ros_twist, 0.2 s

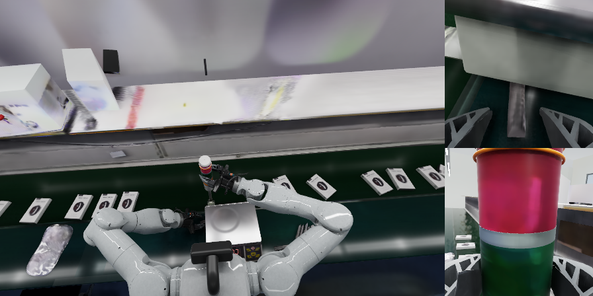R 434 32 419, 47 88 3, 88 -47 5, 51. L 343 90 27, 17 -69 -71, -97 -25 0, 45. Camera -74 -43 1198, 64 -2 -77, -7 -100 -3

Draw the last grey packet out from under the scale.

right_twist: {linear: {x: -0.008, y: 0.002, z: 0.020}, angular: {x: 0.02, y: -0.04, z: 0.00}}
right_gripper: {position: 0.009}
left_twist: {linear: {x: 0.004, y: -0.004, z: -0.005}, angular: {x: 0.00, y: 0.00, z: 0.00}}
left_gripper: {position: 0.045}
